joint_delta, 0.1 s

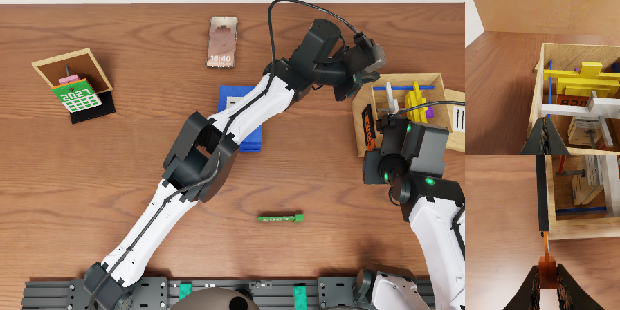R joints -10 63 32 -25 -8 -9, 278 -282 106, 55 1 -83, 1 -100 -1, 12. L joints -43 154 134 -4 41 17, 445 -285 150, 8 -95 -31, -100 -8 1, 0. Camera 3 20 883, 34 0 -94, 0 -100 0

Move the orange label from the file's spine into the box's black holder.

R504523509514502503498 L501514487488497501500
